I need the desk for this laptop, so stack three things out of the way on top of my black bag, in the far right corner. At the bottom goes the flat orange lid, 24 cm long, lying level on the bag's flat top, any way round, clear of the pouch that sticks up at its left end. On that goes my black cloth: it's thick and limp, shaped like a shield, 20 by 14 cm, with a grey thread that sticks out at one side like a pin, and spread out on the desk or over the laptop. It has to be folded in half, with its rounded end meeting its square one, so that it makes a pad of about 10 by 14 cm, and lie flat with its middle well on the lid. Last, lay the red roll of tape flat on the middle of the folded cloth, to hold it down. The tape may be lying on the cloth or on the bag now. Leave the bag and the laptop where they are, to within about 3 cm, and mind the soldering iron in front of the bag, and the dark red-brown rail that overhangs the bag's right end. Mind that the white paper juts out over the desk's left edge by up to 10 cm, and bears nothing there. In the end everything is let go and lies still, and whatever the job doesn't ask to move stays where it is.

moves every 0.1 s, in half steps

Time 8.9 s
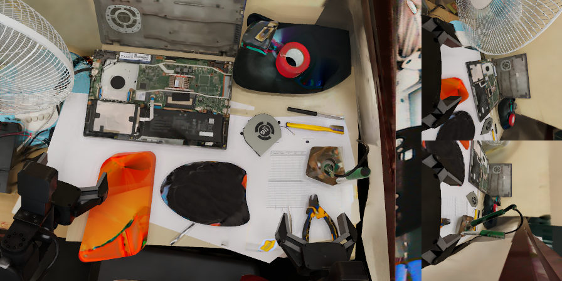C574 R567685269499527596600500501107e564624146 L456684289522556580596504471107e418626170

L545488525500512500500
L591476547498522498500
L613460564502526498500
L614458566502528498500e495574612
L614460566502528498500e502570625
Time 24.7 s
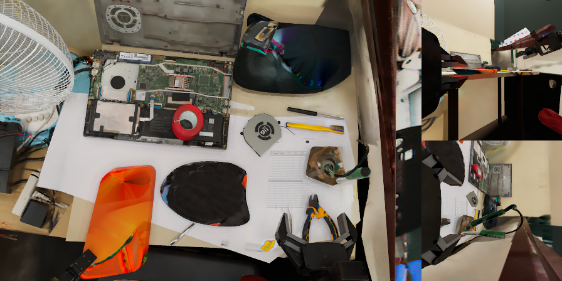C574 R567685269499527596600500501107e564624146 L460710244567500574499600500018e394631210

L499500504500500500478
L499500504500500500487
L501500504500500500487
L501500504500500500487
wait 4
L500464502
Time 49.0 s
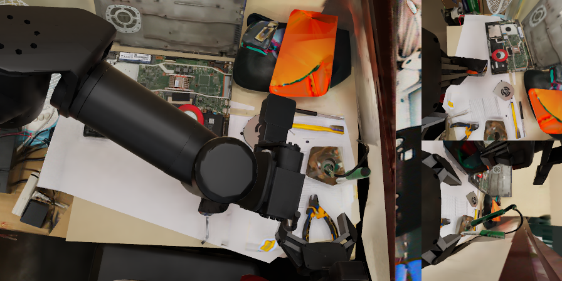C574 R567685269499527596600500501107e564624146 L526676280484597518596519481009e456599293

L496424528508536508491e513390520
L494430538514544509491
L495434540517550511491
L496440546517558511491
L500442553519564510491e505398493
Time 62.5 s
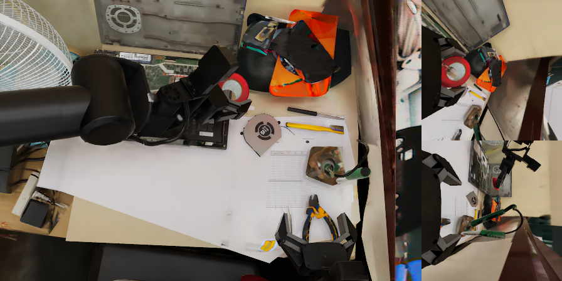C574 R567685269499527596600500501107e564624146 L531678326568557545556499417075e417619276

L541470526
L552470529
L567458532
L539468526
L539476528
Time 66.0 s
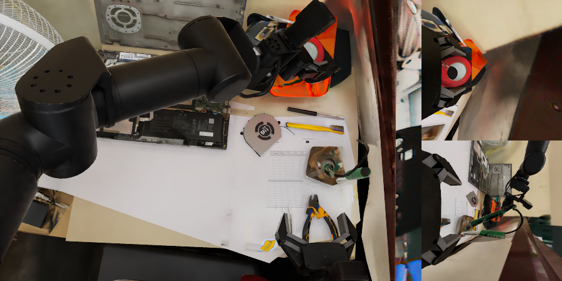C574 R567685269499527596600500501107e564624146 L572680349569557545555500417080e466616283

L498494502500500500518
L503488503502500500510
L495466497502500500505
L488442492
L476434485
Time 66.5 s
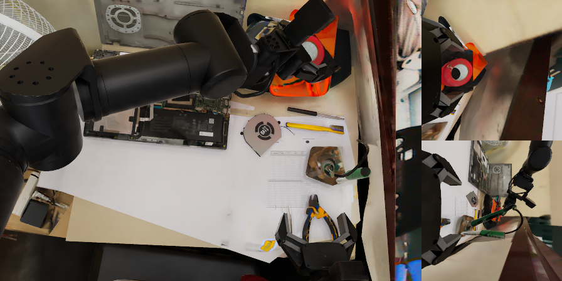C574 R567685269499527596600500501107e564624146 L569675348567558546556501417094e460615285

L466442475
L453458466
L450466462
L456474467
L455478465
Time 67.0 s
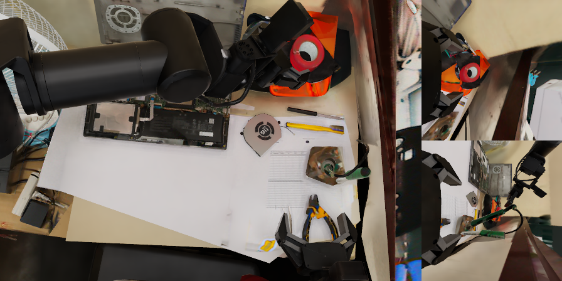C574 R567685269499527596600500501107e564624146 L556667340568557546556501417094e442614287

L453476464
L456478467
L477484479
L482486484e473486500
L480484482e471484500
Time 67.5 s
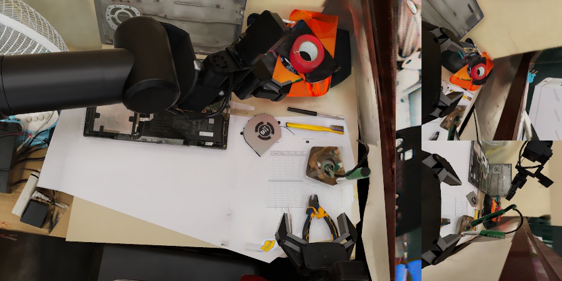C574 R567685269499527596600500501107e564624146 L548665334568558546556500417094e431613286

L478484486
L485484487
L488486491
L490488492
L492490494
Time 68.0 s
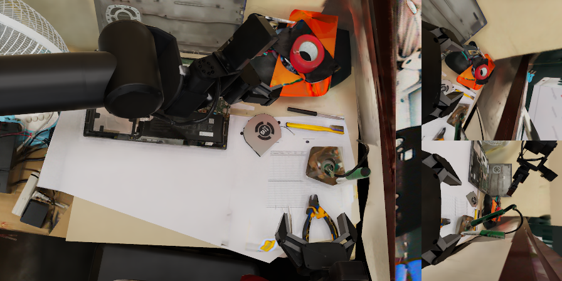C574 R567685269499527596600500501107e564624146 L543664331568557546556501417094e425611285

L494490493
L492490492
L492490492
L497492495
L502494498
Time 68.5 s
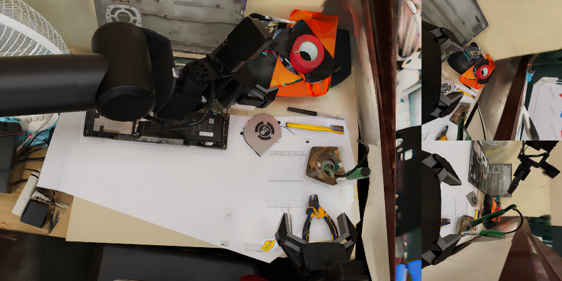C574 R567685269499527596600500501107e564624146 L540662329568557546556501417094e423611284

L504496499
L504496499
L502494500
L502494500
L502494500
L502496502
L502496502
L500496502
hold
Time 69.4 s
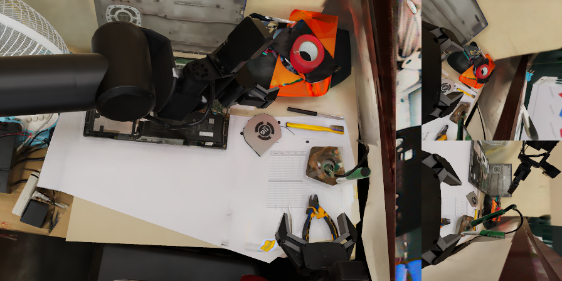C574 R567685269499527596600500501107e564624146 L541662329568557546555501417094e423611284

hold
hold
hold
hold
hold
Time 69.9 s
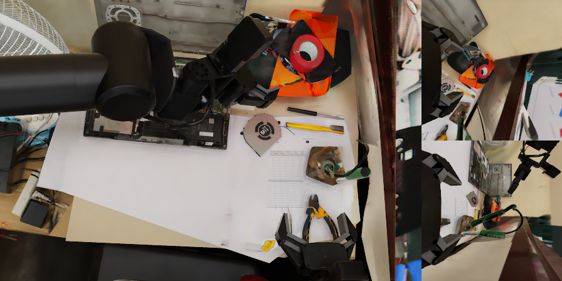C574 R567685269499527596600500501107e564624146 L541662329568557546555501417094e423611284

hold
hold
hold
hold
hold
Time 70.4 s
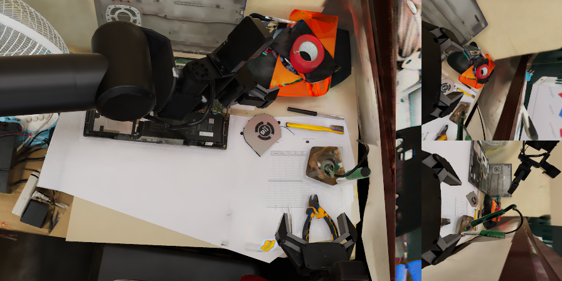C574 R567685269499527596600500501107e564624146 L541662329568557546555501417094e423611284

done
